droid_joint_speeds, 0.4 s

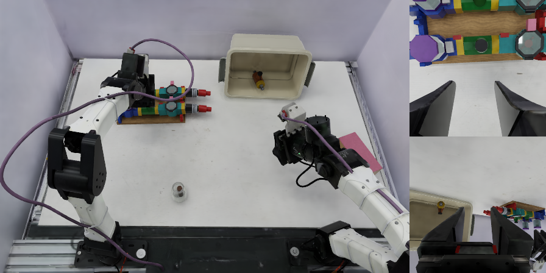R joints 19 58 41 -24 -7 -6, 270 -190 153, 67 37 -64, -49 87 -1, 42. L joints -10 102 82 -31 -7 -9, 446 241 144, 63 1 -78, 2 -100 0, 45. Camera -184 49 954, 52 -1 -85, -1 -100 1

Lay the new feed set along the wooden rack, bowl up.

[0.00, 0.00, 0.00, 0.00, 0.00, 0.00, 0.55, 0.00, 0.00, 0.00, 0.00, 0.00, 0.00, 0.51]
